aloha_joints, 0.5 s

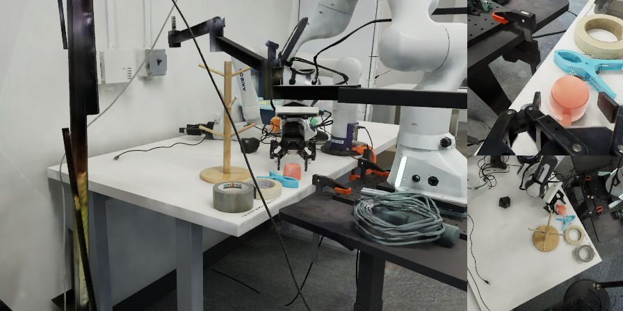R joints -30 38 17 -124 21 116 20, 365 35 30, -51 60 -61, 76 65 0, 78. Camera -438 1035 391, 71 -66 -25, -68 -73 1
[-0.516, 0.665, 0.292, -2.173, 0.370, 2.020, 0.350, 0.88]

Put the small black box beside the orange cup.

[-0.561, 0.565, 0.288, -2.004, 0.307, 1.772, 0.383, 0.90]
